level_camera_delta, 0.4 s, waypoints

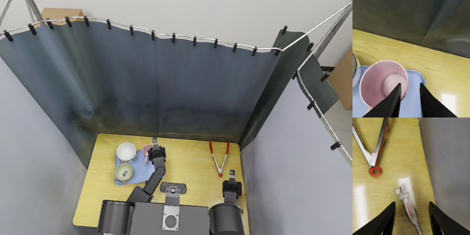R 362 1253 404, 34 76 55, 94 -28 -20, 45. L -100 1227 612, -17 66 73, 97 0 23, 25. Camera 1357, 2 82 57, 100 -2 0

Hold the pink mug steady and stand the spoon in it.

R500500500500500500499 L486525432530520503511
